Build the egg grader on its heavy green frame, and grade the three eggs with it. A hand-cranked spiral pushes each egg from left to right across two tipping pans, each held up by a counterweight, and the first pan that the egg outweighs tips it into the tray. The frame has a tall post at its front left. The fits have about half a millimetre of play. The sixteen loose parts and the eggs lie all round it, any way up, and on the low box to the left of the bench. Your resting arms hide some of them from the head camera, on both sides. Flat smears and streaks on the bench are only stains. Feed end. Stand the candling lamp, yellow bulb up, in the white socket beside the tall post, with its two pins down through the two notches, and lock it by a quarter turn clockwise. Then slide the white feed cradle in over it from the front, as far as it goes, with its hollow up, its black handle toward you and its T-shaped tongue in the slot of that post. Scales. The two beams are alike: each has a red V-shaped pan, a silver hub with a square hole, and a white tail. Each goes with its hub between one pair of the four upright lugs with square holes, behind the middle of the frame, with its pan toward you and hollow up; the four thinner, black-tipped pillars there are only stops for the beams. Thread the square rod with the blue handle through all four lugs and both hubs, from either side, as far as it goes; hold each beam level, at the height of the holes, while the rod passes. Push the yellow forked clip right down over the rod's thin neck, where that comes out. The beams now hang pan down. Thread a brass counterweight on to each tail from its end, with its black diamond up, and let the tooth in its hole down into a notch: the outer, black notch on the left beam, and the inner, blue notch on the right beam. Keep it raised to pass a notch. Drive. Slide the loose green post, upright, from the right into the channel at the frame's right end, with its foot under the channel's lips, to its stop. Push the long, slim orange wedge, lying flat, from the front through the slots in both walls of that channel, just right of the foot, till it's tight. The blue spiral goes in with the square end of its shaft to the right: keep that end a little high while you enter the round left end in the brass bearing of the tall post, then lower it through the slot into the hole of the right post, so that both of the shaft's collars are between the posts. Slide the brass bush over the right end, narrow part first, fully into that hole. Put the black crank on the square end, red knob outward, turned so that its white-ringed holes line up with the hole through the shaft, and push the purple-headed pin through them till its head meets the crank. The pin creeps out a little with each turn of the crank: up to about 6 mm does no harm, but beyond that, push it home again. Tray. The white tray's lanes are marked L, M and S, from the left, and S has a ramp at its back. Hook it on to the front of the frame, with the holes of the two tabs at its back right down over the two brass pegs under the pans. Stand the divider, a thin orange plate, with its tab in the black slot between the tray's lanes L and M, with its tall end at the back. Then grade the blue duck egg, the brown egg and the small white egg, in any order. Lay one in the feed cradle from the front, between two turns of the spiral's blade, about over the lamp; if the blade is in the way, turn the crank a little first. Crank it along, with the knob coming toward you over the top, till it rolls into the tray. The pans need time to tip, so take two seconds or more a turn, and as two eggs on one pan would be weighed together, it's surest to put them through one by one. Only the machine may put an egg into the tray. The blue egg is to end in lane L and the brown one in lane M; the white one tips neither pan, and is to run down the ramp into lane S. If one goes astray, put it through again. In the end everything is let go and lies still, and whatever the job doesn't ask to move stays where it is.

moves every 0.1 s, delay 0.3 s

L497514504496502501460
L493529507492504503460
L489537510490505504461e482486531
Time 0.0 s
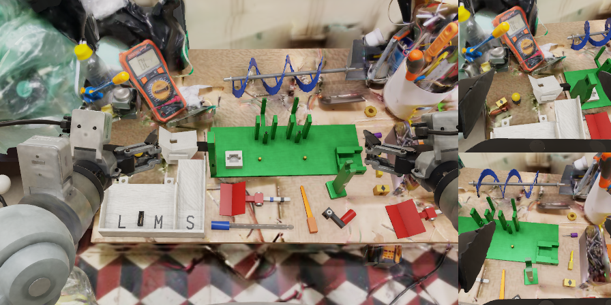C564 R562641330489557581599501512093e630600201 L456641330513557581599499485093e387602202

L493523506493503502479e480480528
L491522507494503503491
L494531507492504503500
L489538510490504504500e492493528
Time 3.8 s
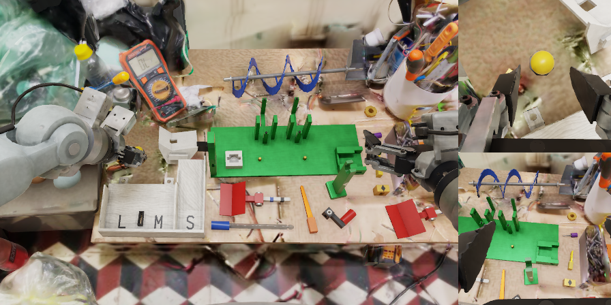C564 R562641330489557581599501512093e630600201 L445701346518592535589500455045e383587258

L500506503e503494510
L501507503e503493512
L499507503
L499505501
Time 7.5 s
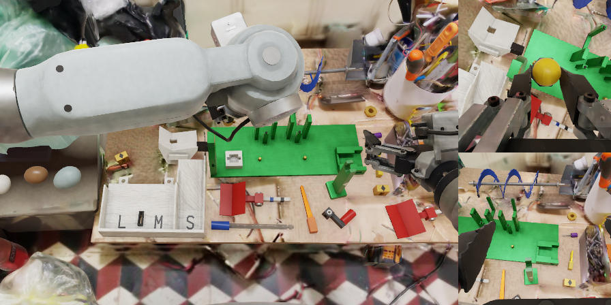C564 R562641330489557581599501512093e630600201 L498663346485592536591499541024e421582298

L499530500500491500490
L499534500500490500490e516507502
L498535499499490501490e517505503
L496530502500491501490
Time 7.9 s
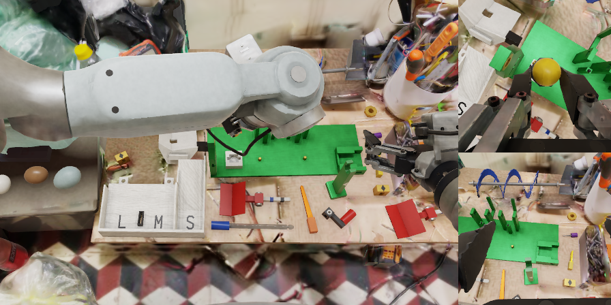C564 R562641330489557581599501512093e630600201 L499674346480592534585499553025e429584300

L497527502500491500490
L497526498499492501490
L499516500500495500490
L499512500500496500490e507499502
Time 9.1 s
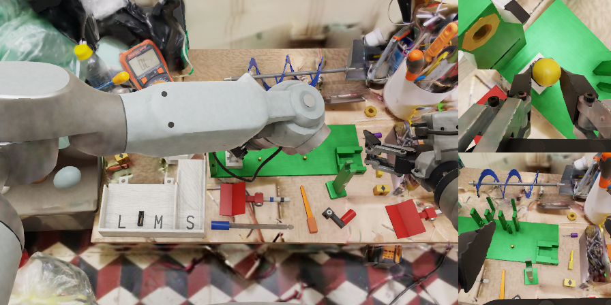C564 R562641330489557581599501512093e630600201 L499696346473592528571500571025e440591300

L500503500
hold
hold
hold
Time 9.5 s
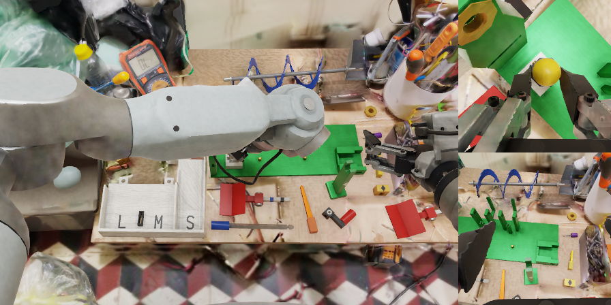C564 R562641330489557581599501512093e630600201 L499698346472592528569500572025e441593299

L501503498
L501505496
L500503497
L500503499
L500504500
L500505500
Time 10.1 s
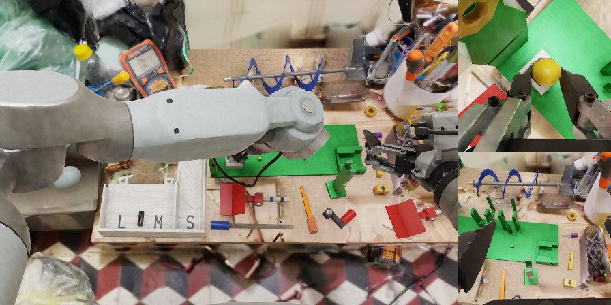C564 R562641330489557581599501512093e630600201 L499699345472592527569500572025e441593299

L500504500
L499503500
L499503500
L500504500
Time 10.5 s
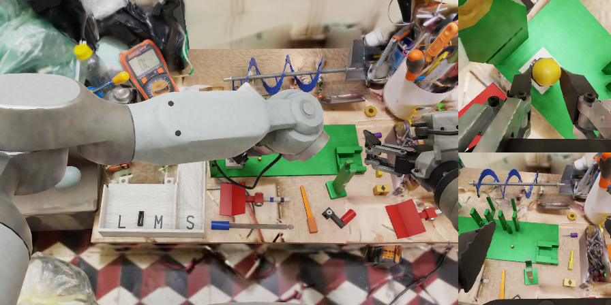C564 R562641330489557581599501512093e630600201 L499700345472592527569499572025e441594299

L500504500
L500505499
L500506500
L500508500
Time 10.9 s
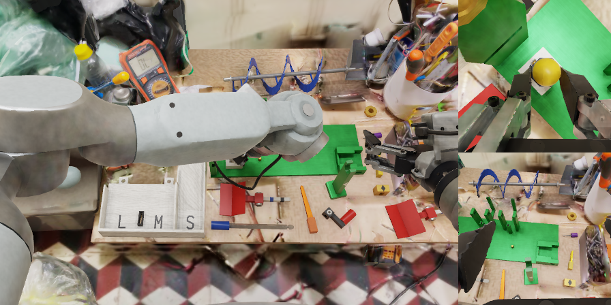C564 R562641330489557581599501512093e630600201 L499701345472592527569499572025e442595298

L499508500
L500505499
hold
L500500500
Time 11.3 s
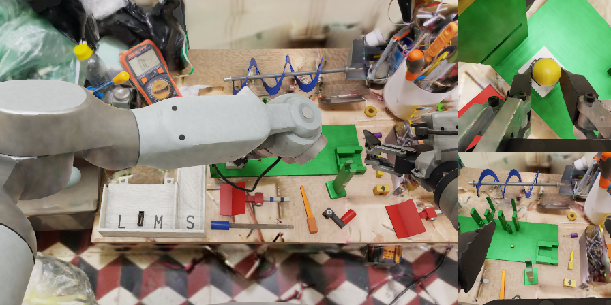C564 R562641330489557581599501512093e630600201 L499704345472592527569500572025e442596298

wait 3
L500500500500505500490
L500500500500510500490
L500500499500512501490
L500500499500512501490
L499500499500513501490
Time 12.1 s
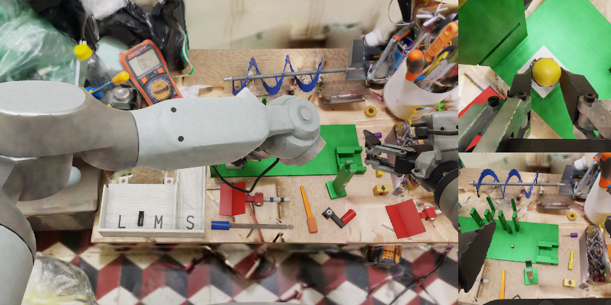C564 R562641330489557581599501512093e630600201 L499704345474592529573500568025e441595298

L499500499500513501490
L499500499500507500514
L499500499500502500508
L499500499500500500506
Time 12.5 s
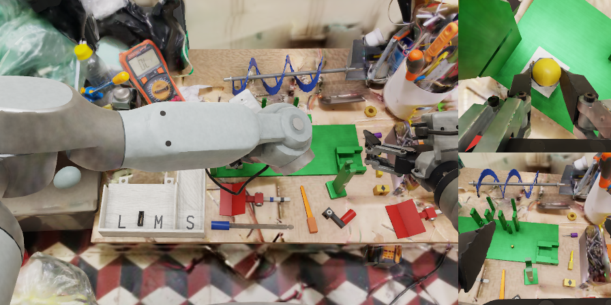C564 R562641330489557581599501512093e630600201 L499704345478592533584501554025e438594298

hold
hold
hold
hold
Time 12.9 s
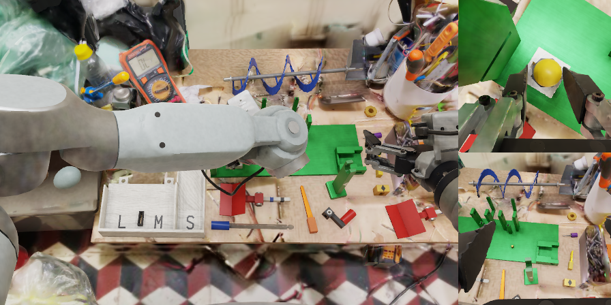C564 R562641330489557581599501512093e630600202 L499704345479592533585500553031e436593298

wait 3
R491507510496493498460 L503487495
R482515519492486495460 L506475491
R490509517495491496461e513492539 L507480494
R491509516495492497480e513489540 L502479491501501498491
R485514518493488495492 L496472487502500496491
R489510518494490496500 L499474489502501496493
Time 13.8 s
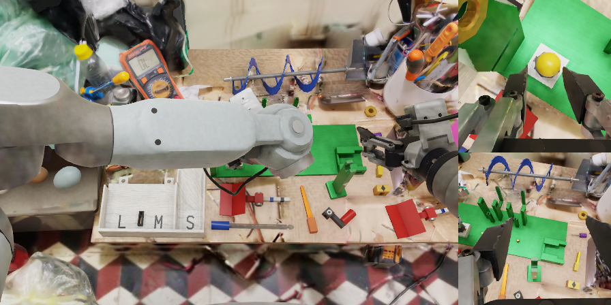C564 R557644335482564575597499524053e631601212 L500698343479592534585500552032e434590299

R490509516495492497500e512477544 L500474486503501495500
R489511515494490496500e514467550 L497470484504501495500
R489512518494489495500 L495466482504501494500
R496508513496494496500 L500479488502501496500
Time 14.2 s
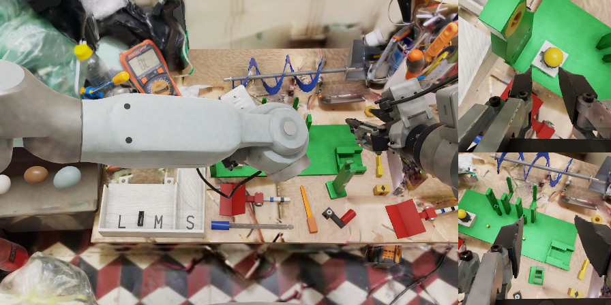C564 R551649340474571566592498538046e635596227 L498688338483592537585494553023e427586299

R495509512496494496500e502477533 L496480489502501496500
R489512512494490496500e500469543 L490473489504500494500
R490511518494489495500 L487467487505500492500
R496507513497494497500 L496479490503501495500
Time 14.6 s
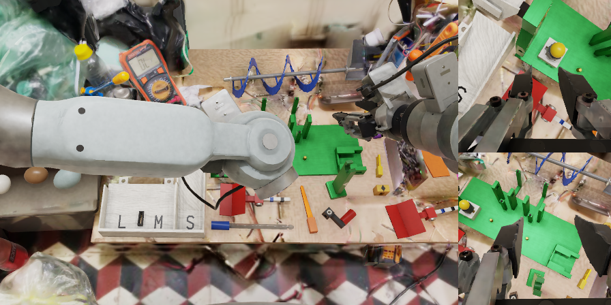C564 R546653345470577556587497550046e637586244 L495679333489591540585487552023e417581296

R494508511496494497500 L487488498503501495500
R489512511494490496500e489474538 L474491505504500494500
R488511517495489496500 L465492506504499494500
R491512517495489496500 L470494506504500493500e459503457
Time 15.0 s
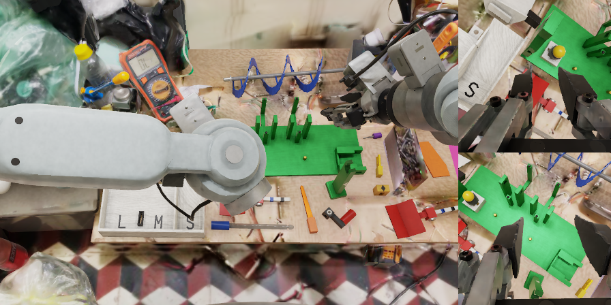C564 R542657349467582547580498560046e635576259 L491670330497589545583477550023e405577289

R490514514495489496500e481478536 L468497509504500494500e462505454
R490513514496489495500 L465500509503500494500
R496508510498493497500 L480499507502500496500
R495509506498493498500 L480506509503499496500
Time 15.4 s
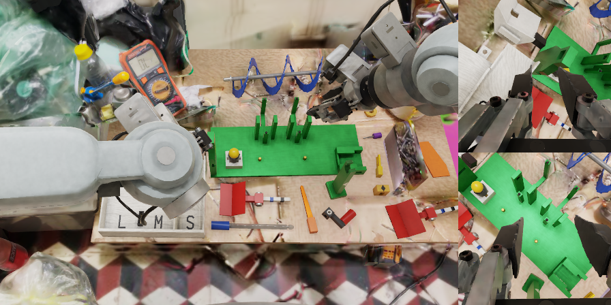C564 R536661353464586535570500572046e631569271 L478668333503587550581468550023e391576278

R491512505497489498500e481480524 L479512515504500494500
R486512505497487498500e476476529 L468517516503498495500
R491512504500486497500 L477520519504499495500
R490514499501485498500 L483527519504499495500
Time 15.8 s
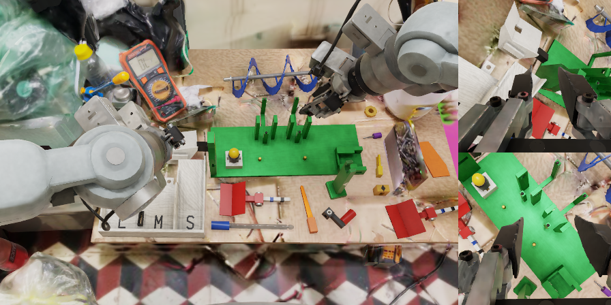C564 R531666355462589525557502582046e623564281 L467670337511583554578459547023e382575265

R491512496500488499500 L487525515502499496500e500513492
R488512497500487499500e480489517 L488526515502499496500e502515494
R485515497500482500500e474490520 L492526520504499495500
R484518495500479499500 L489530518503499496500
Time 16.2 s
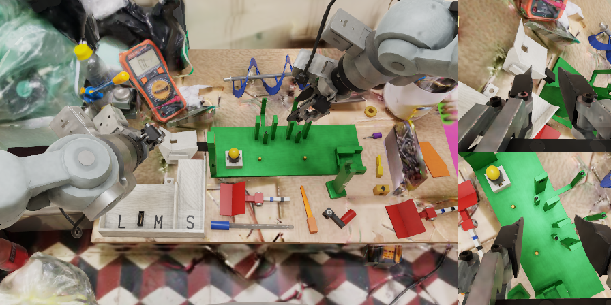C564 R526671355460590517540501592046e615559290 L461679344517580558574451546023e379576259

R487519497500481498500 L490528516502499496500
R484518496500481499500 L491524516502499497500
R483519495500480499500 L492522515502499497500
R485520496500480499500 L493520513502499497500
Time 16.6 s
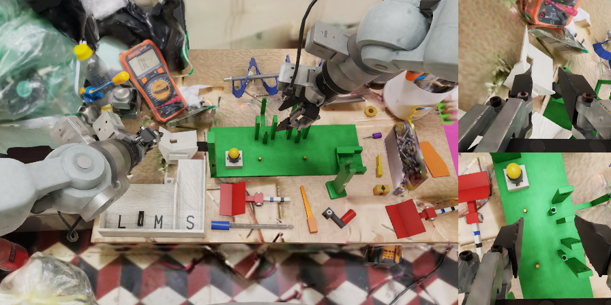C564 R519677353457590505513501599046e605558297 L459689350523575562570443543023e381582259

R484519496500481499500 L492519512502499498500
R484519496500481499500 L494517510502499498500
R485517496500482499500 L495514509502499498500e505513498
R491512499500489499500e482515503 L496509506
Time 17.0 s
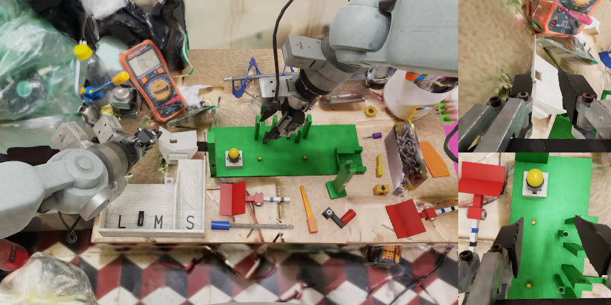C564 R512684350458590492484501599046e593561302 L457697355525572565567439541023e383586260

R494510500500492500500e488514501 L497504504
R492509499500492501500 L499500503
R491508498500491500500
R495506499500493499500
